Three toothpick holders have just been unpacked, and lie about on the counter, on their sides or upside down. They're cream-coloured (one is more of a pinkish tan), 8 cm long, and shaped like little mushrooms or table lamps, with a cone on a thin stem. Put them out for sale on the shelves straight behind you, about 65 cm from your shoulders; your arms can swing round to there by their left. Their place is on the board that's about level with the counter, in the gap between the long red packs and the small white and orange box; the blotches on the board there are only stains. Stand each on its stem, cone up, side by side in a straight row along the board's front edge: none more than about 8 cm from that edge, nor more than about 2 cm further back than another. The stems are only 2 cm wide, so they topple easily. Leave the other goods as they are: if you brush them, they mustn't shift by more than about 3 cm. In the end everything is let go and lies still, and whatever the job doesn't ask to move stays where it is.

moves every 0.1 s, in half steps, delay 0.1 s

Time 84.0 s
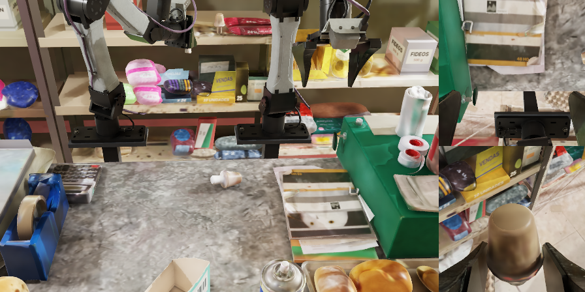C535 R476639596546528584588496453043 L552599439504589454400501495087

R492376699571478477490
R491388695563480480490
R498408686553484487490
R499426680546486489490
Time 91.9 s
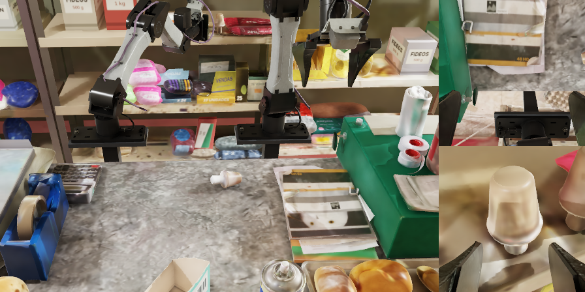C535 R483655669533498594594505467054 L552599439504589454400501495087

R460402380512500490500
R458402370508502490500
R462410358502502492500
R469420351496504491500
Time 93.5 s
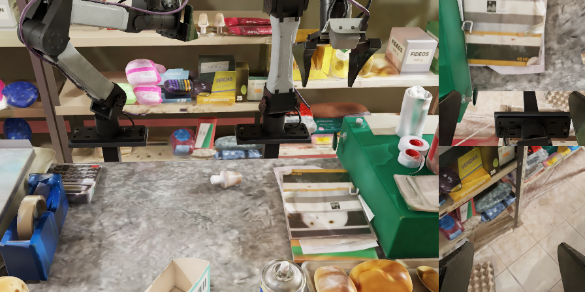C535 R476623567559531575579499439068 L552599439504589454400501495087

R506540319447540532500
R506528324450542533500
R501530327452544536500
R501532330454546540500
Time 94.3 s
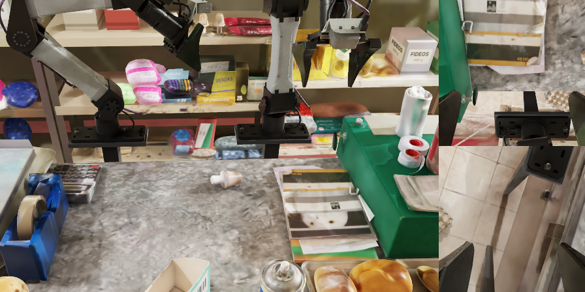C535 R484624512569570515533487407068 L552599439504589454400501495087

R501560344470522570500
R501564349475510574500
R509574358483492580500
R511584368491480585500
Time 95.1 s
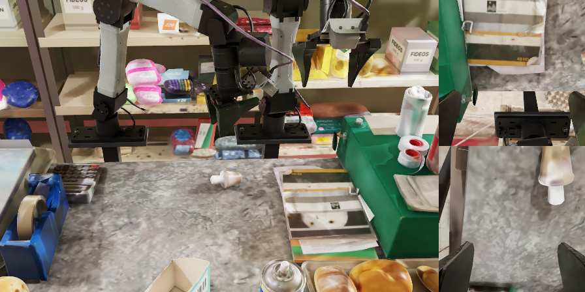C535 R503645466511599496531492405068 L552599439504589454400501495087

R523570444506482534500
R512554461505488526500
R485534484504492524500
R472524494504494521500
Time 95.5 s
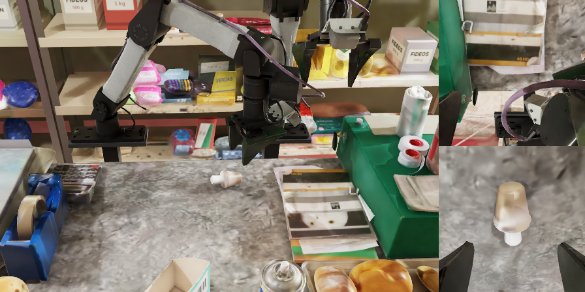C535 R514655456503600497538496407068 L552599439504589454400501495087

R461520499505496523500
R460520500505496523500
R461520499504496521500
R462522501504496521500
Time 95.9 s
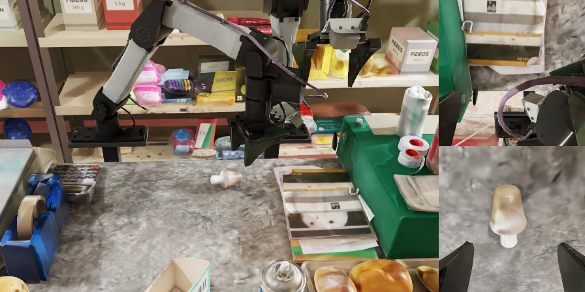C535 R514655455502600498538497408068 L552599439504589454400501495087

R467520500503496519500
R473516503503498515500
R482508502501498509500
R489502502
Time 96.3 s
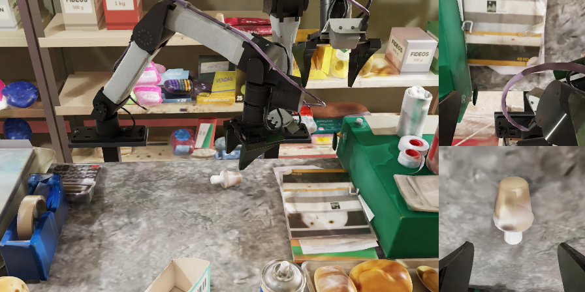C535 R511658455495600499540501408068 L552599439504589454400501495087

R494502502
R495502503
R497502502
R497502502
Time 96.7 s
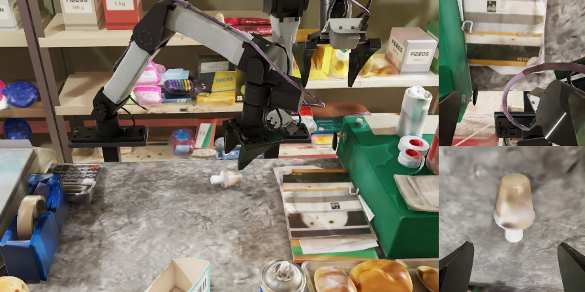C535 R510658455494600499540501408068 L552599439504589454400501495087

hold
hold
hold
hold
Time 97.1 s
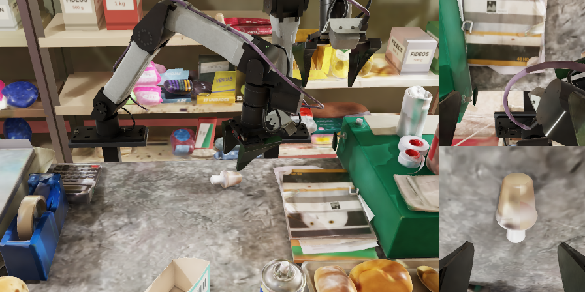C535 R509658455493600499540502408068 L552599439504589454400501495087

hold
R503508493499500496500
R503518486497500492500
R498536482496500491500
R502546477494500487500
R509544477493500486500
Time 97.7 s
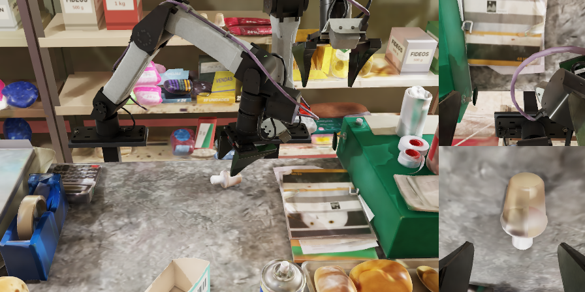C535 R505664455489599501539505408068 L552599439504589454400501495087

R516536477492500484500
R523526480492500484500
R521524484493500486500
R520516487494498487500
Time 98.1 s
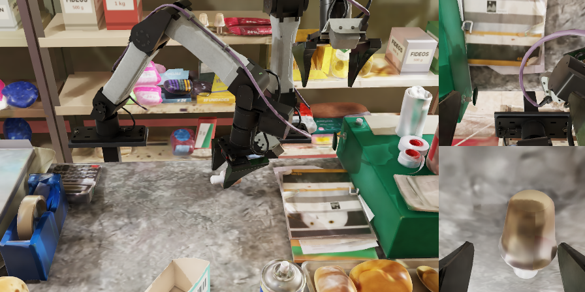C535 R502671454488599501538506408068 L552599439504589454400501495087

R519510490495498489500
R519504490495498489500
R521500489496498491500
R519498490496498491500
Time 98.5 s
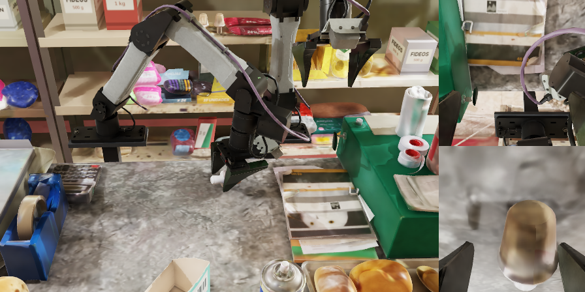C535 R502673454489599501538505408068 L552599439504589454400501495087

R519496490496500491500
R519496490496500491500
R521496491496500491500
R519496492496500491500
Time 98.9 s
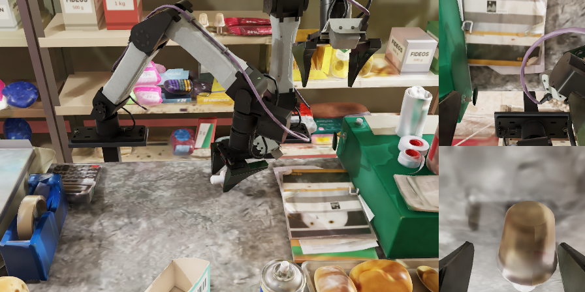C535 R502673454490599501538505408068 L552599439504589454400501495087

R517496493497500492500
R511496495
R508496497
R506494498
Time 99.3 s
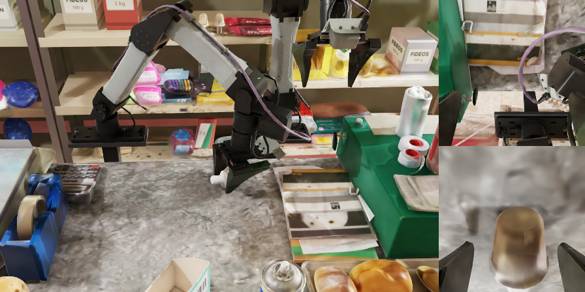C535 R504674453492600500539503408068 L552599439504589454400501495087

R504494499
R503494501
R503494501
R503494501
R503494501
R502494499
R502494499
R502496499
R502496499
R502496499
R502496499
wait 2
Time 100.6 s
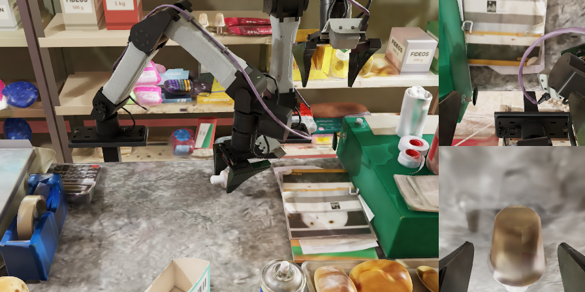C535 R504673453493600499539502408068 L552599439504589454400501495087

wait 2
R500500500500500500461
R500500500500500500461
R500500500500500500476
R500500500500500500488
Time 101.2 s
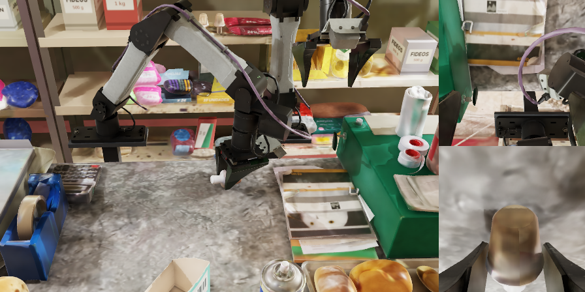C535 R504673453493600499539502408043 L552599439504589454400501495087

R500500500500500500487
R500500500500500500487
R489480505502500506490
R479460511504500509490
R471418521503504508490
R462386530502506506490
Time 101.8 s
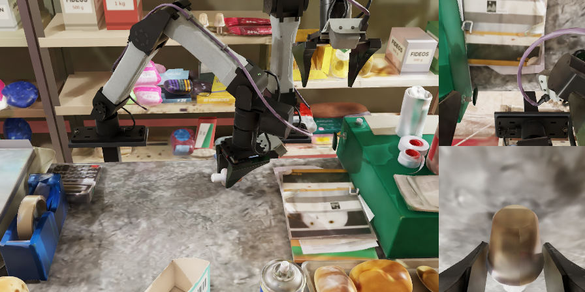C535 R505670453494600499539501408043 L552599439504589454400501495087

R453366552497516492490
R447364573494526480490
R435380602495536463490
R433404628497540452490
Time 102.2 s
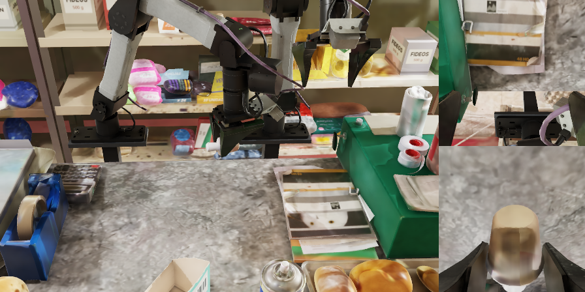C535 R500647457507600493532491406043 L552599439504589454400501495087

R445430646504532440490
R470440651509524430490
R492452659517504427490
R503460665523490430490
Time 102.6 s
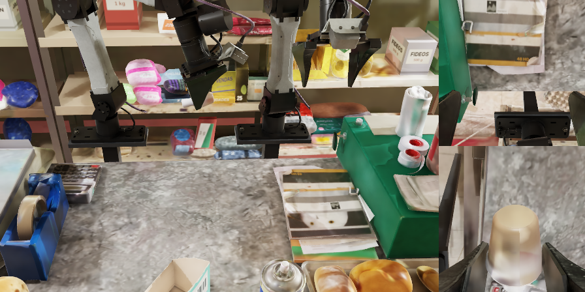C535 R487630480536593488519480404043 L552599439504589454400501495087

R512470671531474434490
R515472677536462438490
R515472679541454442490
R514468685543448445490
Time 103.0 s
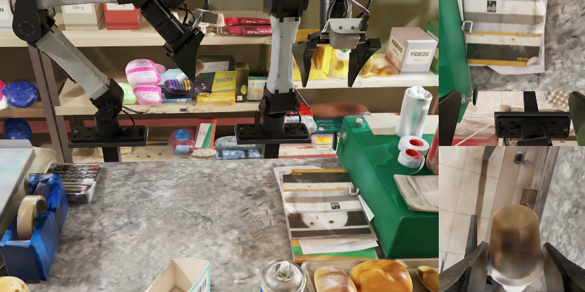C535 R482624506565576508532482407043 L552599439504589454400501495087

R507466689548446449490
R500462694552444452490
R489460694557444455490
R481452694559444459490
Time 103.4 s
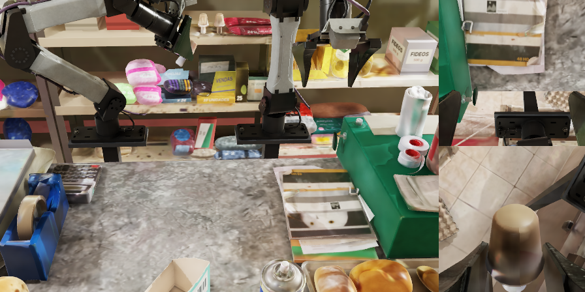C535 R478623533570557543559488420043 L552599439504589454400501495087

R473446695563446461490
R466438697567448463490
R462438697568452469490
R463442694566456473490
